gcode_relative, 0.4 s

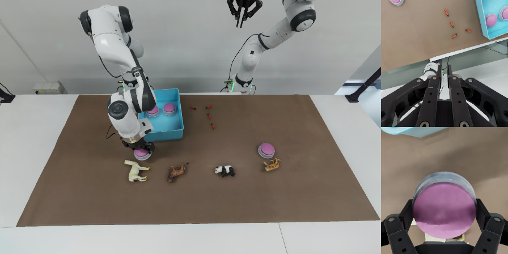R 615 -242 77, -7 4 -100, 22 98 2, 79. L 284 200 542, 1 -1 -100, -28 -96 0, 12. Camera 1052 -27 891, -58 3 -81, 2 100 2

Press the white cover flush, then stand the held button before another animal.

T1 G91 G1 X-0.2 Y-0.2 Z-21.0 A-0.5 B0.0 C-0.2 S39.5
T2 G91 G1 X0.0 Y0.0 Z0.0 A0.0 B0.0 C0.0 S12.1
